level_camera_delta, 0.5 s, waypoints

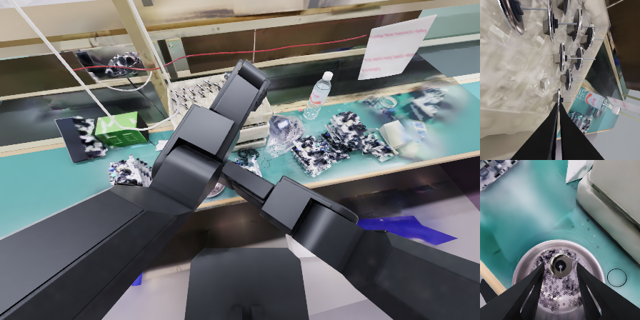R -137 626 289, -39 88 26, 54 0 84, 51. L 62 445 503, 28 81 51, 55 -58 60, 3. Base. Camera 647, -1 87 50, 100 1 0

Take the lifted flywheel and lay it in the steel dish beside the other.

R550443498500500500501 L493472487501500498497 B500500500
